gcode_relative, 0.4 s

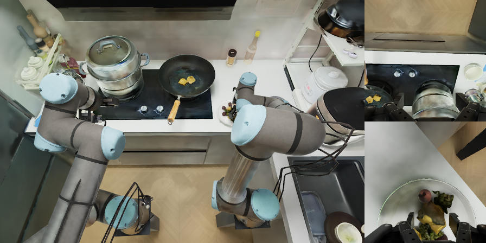R 521 -289 47, 0 0 -100, -72 69 0, 62. L 370 338 412, 46 1 -89, 1 100 2, 88. Camera -97 48 1067, 50 -2 -87, -5 -100 0

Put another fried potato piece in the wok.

T1 G91 G1 X-0.1 Y0.3 Z-7.3 A0.0 B0.0 C0.0 S62.2
